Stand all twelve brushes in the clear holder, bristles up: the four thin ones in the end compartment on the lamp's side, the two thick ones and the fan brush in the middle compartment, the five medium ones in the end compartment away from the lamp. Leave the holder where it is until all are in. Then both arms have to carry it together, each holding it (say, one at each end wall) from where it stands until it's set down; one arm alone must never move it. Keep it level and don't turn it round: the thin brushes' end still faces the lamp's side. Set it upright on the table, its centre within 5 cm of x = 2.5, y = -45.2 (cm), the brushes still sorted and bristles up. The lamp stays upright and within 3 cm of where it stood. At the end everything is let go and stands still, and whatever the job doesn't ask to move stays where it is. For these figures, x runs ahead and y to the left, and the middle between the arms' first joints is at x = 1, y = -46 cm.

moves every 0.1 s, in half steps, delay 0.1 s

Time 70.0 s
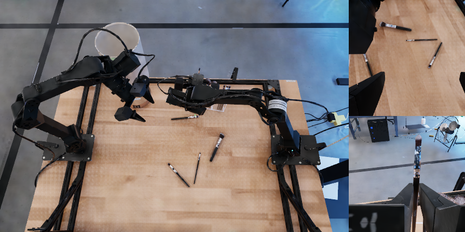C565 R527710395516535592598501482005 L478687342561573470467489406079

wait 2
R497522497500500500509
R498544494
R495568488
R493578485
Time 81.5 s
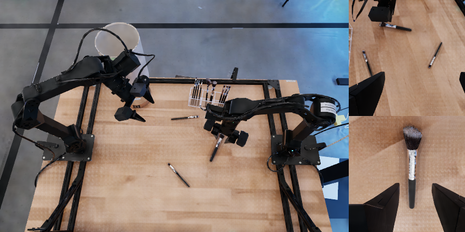C565 R552743333492598485589500454032 L478687342561573470467489406079

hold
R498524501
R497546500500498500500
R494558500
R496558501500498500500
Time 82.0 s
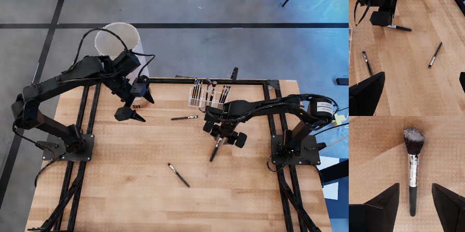C565 R551749333492598485589500454032 L478687342561573470467489406079

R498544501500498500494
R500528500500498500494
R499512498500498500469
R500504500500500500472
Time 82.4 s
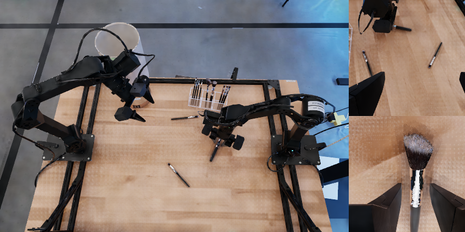C565 R551757334492598485589500454021 L478687342561573470467489406079

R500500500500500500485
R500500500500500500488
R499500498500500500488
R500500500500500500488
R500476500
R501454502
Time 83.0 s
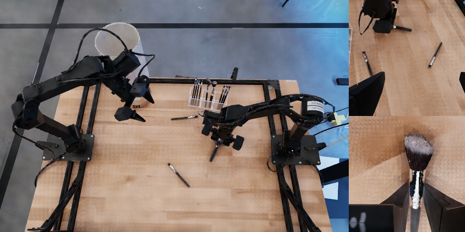C565 R551756334492598485589501454013 L478687342561573470467489406079

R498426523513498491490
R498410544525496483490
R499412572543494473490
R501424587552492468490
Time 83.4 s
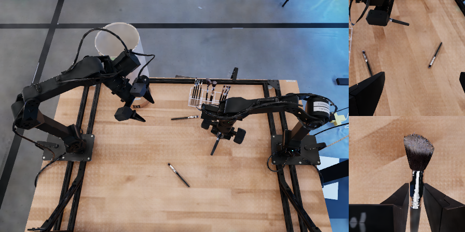C565 R551742339500600496590498456013 L478687342561573470467489406079

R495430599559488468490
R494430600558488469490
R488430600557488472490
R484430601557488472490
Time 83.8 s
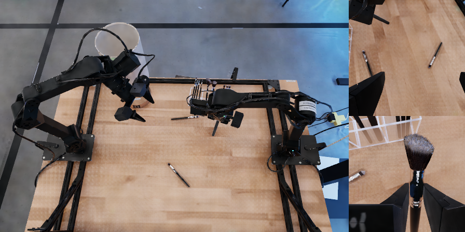C565 R550728359520591535592494462013 L478687342561573470467489406079

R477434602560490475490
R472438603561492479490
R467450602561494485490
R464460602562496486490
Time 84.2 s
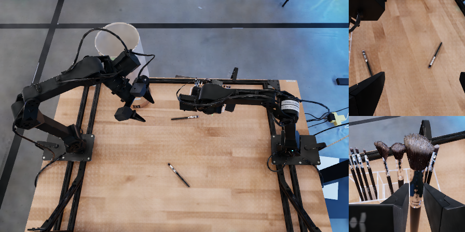C565 R545716379530565570594493466013 L478687342561573470467489406079

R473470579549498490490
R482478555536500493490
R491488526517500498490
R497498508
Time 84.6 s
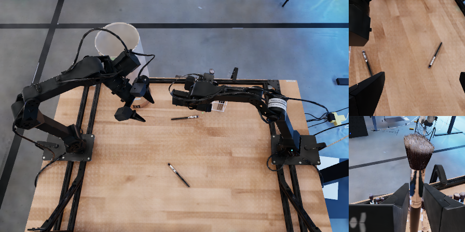C565 R540711394532539586594498466013 L478687342561573470467489406079

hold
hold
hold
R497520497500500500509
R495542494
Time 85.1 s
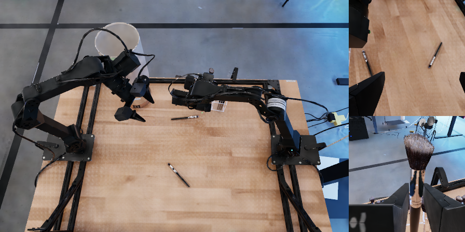C565 R540711394532538587594498466013 L478687342561573470467489406079

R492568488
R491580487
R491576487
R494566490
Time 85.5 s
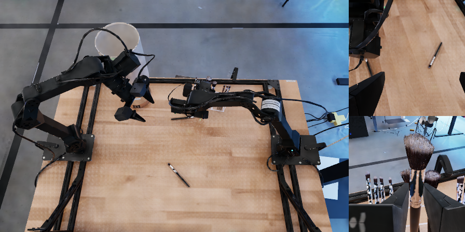C565 R538724392532538587594498467013 L478687342561573470467489406079

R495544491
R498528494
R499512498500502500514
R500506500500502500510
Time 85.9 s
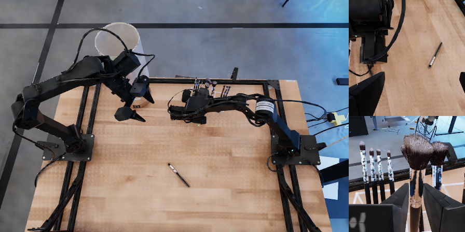C565 R538732391532538587594498466015 L478687342561573470467489406079

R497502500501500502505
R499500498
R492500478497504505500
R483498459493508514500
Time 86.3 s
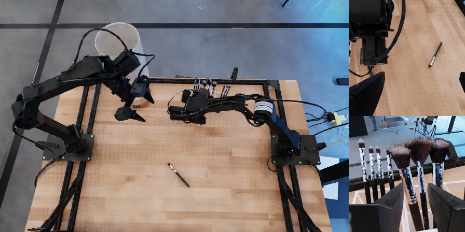C565 R537733390532539586594499465023 L478687342561573470467489406079

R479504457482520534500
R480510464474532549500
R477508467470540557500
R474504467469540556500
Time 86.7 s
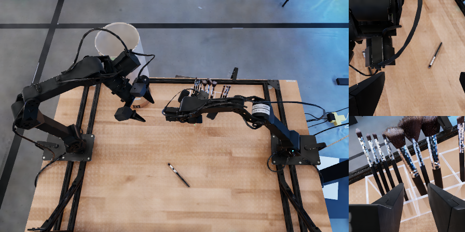C565 R533734382533558574585516450023 L478687342561573470467489406079

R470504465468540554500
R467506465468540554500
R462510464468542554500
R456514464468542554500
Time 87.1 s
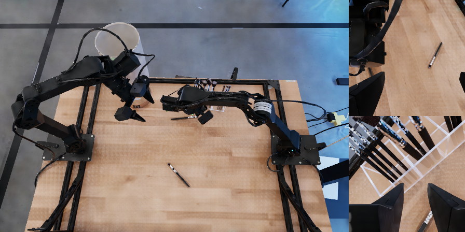C565 R527735375525583550557529423023 L478687342561573470467489406079

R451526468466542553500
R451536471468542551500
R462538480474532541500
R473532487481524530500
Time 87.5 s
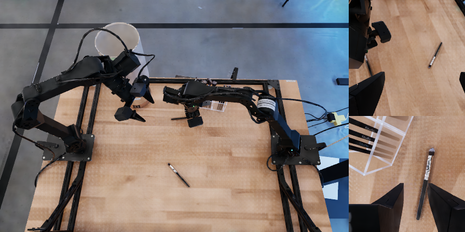C565 R518740369504597526521524405023 L478687342561573470467489406079

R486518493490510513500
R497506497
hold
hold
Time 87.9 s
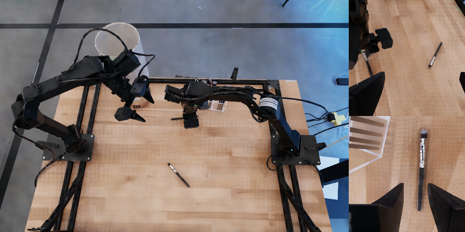C565 R515743368497598520512520403023 L478687342561573470467489406079

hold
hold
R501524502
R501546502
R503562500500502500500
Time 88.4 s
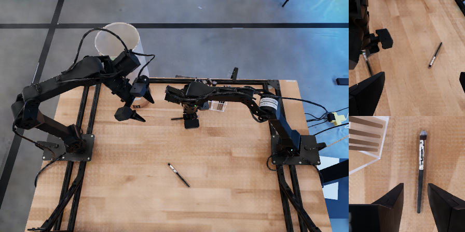C565 R515746368497598520512520403023 L478687342561573470467489406079

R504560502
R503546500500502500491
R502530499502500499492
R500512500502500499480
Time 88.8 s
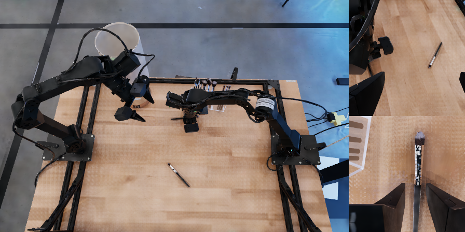C565 R516756368496598520512520403018 L478687342561573470467489406079

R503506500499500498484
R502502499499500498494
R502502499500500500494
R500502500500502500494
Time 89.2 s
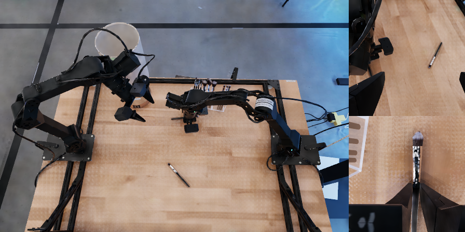C565 R516757368497598520512520403006 L478687342561573470467489406079

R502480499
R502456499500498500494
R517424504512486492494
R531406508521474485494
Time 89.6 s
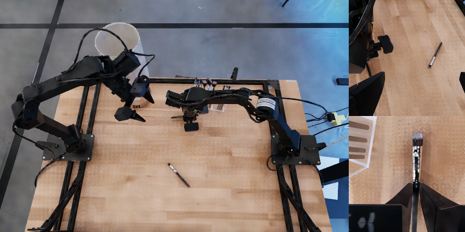C565 R516751368497598521513521403006 L478687342561573470467489406079

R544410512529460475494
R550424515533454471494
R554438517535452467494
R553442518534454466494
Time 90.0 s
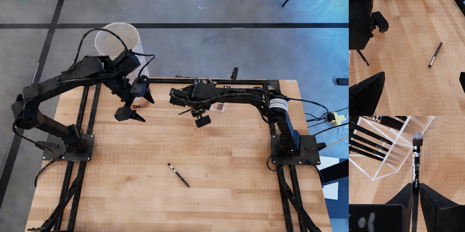C565 R525734371505591540543535417006 L478687342561573470467489406079

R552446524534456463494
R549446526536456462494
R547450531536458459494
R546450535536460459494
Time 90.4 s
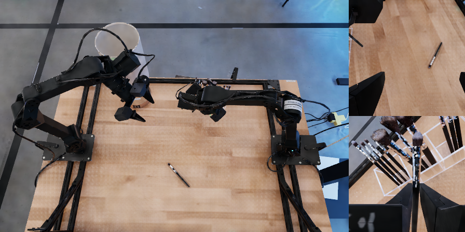C565 R535723375510577563575535444006 L478687342561573470467489406079

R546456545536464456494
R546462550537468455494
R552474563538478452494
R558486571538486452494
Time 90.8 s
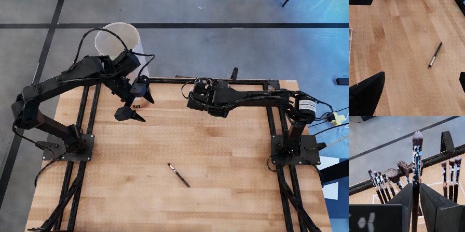C565 R545715385513555582594519473006 L478687342561573470467489406079

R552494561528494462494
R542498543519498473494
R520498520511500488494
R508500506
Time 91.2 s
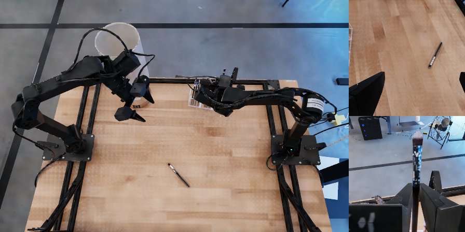C565 R554714396519536591598500480006 L478687342561573470467489406079

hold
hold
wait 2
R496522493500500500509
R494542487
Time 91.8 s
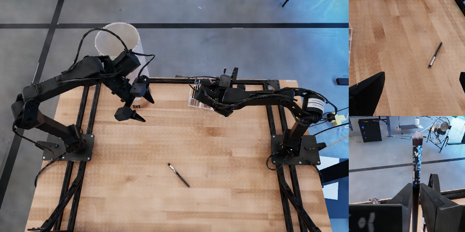C565 R554714396519535592598499480006 L478687342561573470467489406079

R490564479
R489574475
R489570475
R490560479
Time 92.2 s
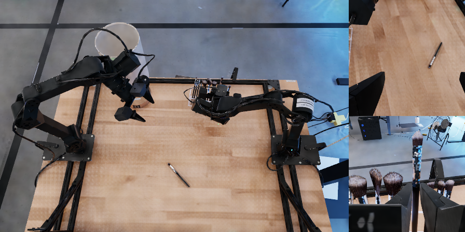C565 R552727392519535592598499480007 L478687342561573470467489406079

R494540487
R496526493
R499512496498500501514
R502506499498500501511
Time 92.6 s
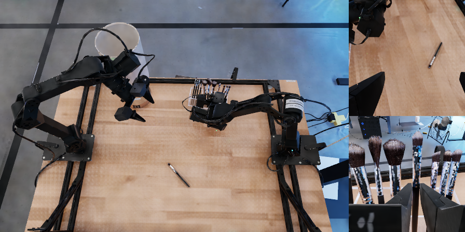C565 R551734389519535592598499480009 L478687342561573470467489406079

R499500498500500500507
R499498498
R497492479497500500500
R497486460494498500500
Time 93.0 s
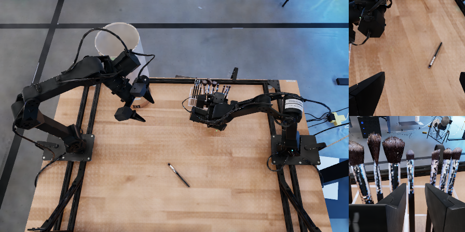C565 R551734388519535591598499480018 L478687342561573470467489406079

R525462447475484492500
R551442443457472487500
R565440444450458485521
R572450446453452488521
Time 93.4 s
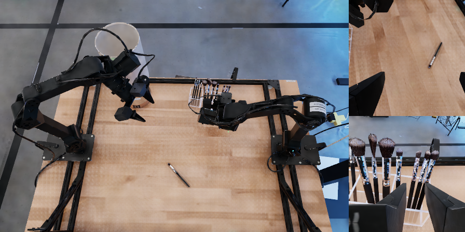C565 R557725378510553584599492494022 L478687342561573470467489406079

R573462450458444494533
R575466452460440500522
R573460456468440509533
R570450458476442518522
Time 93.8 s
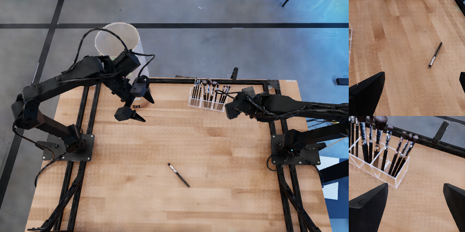C565 R572716368482575564594494534061 L478687342561573470467489406079

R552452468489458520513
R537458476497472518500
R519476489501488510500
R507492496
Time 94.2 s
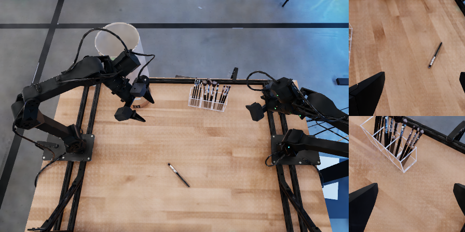C565 R582708363457575550582508557079 L478687342561573470467489406079

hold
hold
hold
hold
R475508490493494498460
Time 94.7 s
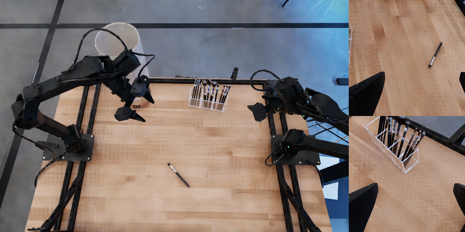C565 R582707362456574550581509558079 L478687342561573470467489406079

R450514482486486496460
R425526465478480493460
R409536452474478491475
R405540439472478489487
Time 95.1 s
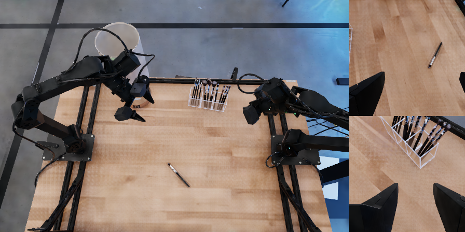C565 R571711357455581537575512565031 L478687342561573470467489406079

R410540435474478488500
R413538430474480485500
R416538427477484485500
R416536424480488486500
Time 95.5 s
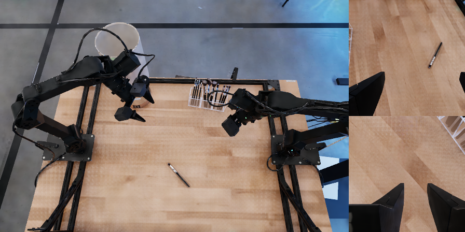C565 R553720344460590515567518573022 L478687342561573470467489406079

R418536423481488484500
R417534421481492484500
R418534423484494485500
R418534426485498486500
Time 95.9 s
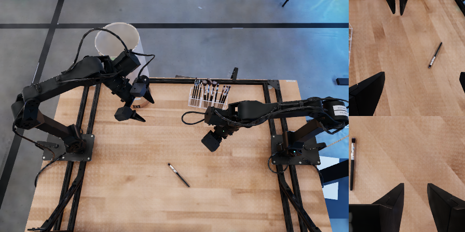C565 R536727329469595500564520574022 L478687342561573470467489406079

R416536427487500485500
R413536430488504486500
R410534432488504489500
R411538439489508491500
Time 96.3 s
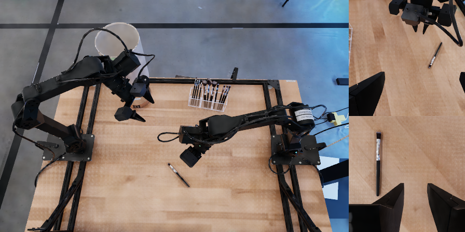C565 R519734314479597492566520572022 L478687342561573470467489406079

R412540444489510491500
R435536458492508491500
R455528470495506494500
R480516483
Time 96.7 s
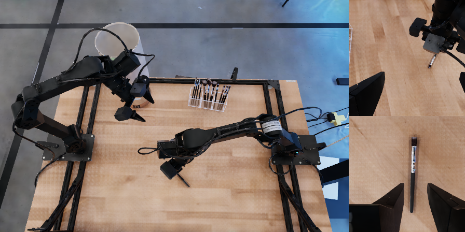C565 R504742304484598487571520567022 L478687342561573470467489406079

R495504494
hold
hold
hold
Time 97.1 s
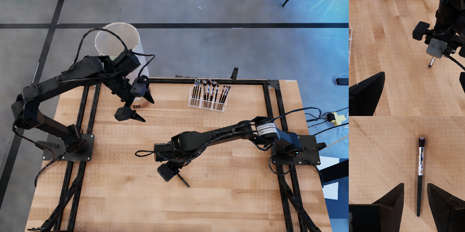C565 R502744303485598487572520566022 L478687342561573470467489406079

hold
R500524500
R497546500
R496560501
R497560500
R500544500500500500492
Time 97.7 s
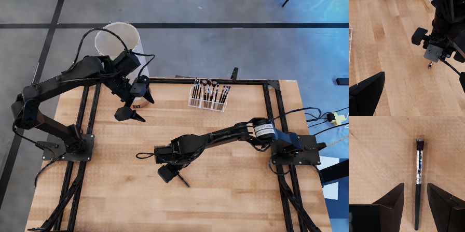C565 R502752303485598487572520566022 L478687342561573470467489406079

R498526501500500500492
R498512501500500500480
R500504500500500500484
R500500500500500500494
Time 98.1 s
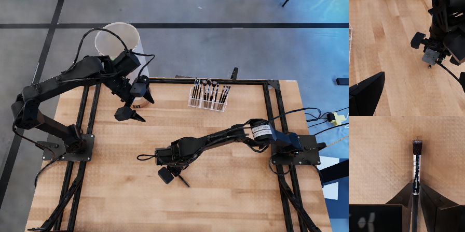C565 R502757303485598487572520566006 L478687342561573470467489406079

R501500502500500500494
R498500501500500500494
R501478502
R501454504
R513432528513508497494
R527422553523516493494
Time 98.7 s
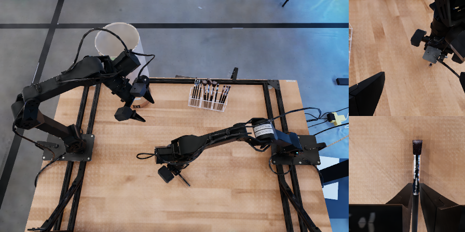C565 R503751303485598487572519566006 L478687342561573470467489406079

R545440583536524490494
R555462598543528489494
R560472604548526488494
R562466603547526491494
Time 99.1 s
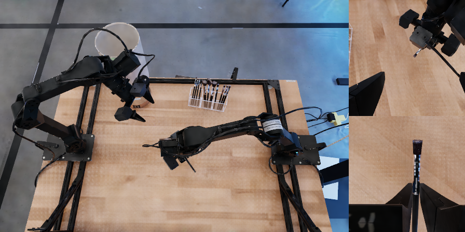C565 R512740320492599515582498557006 L478687342561573470467489406079

R560460601547524494494
R559458600547524494494
R558456598547524496494
R556452599547524499494
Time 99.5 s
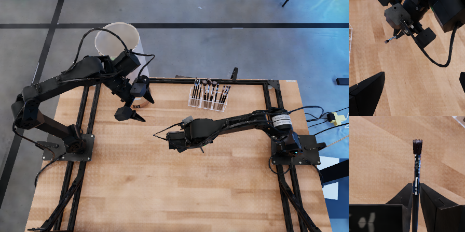C565 R524732340502589546590478539006 L478687342561573470467489406079

R556450599548522501494
R556450599548522504494
R553450599548524506494
R553452599548526509494
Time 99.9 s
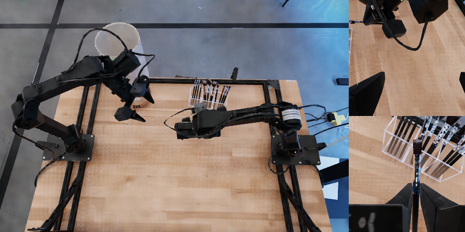C565 R535722360510569572594470515006 L478687342561573470467489406079

R555456601547528515494
R556462602548530519494
R558472598545532522494
R561478595544532523494
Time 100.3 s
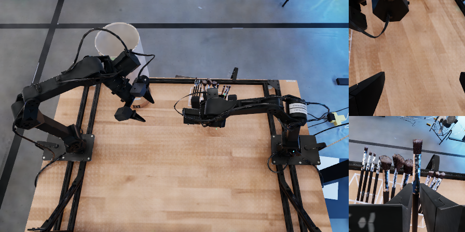C565 R546714380520544588597480488006 L478687342561573470467489406079

R553486571534526518494
R542490549525518513494
R521494521512508508494
R507498508505504503494
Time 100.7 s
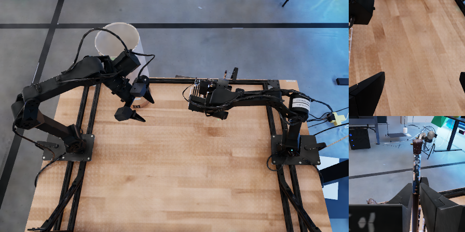C565 R555711393530528591595496470006 L478687342561573470467489406079

hold
hold
hold
hold
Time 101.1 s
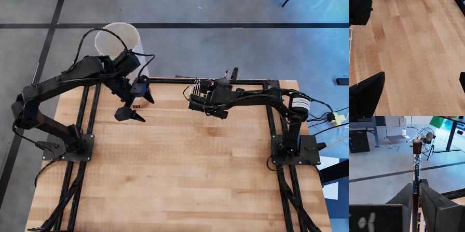C565 R555711393531527591595497469006 L478687342561573470467489406079

hold
hold
R498522494500500500509
R497544490
R494566484
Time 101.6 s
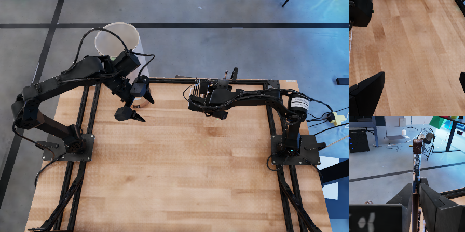C565 R555714393531526591595497469006 L478687342561573470467489406079

R492578481
R494574481
R494566484
R495544488
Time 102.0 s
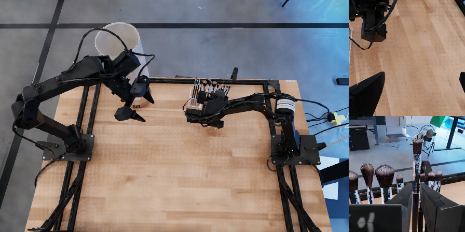C565 R554728389531526591595497469007 L478687342561573470467489406079

R496528493
R499512496498500501514
R500504500498500501511
R500500500500500500507
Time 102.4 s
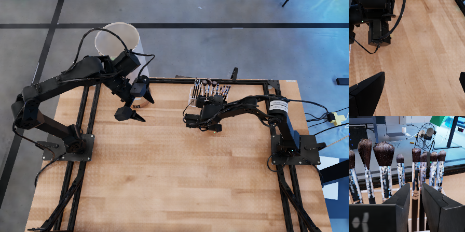C565 R553733387531527591595497469014 L478687342561573470467489406079

R499500498
R494480484
R491460471
R520446465480506496500
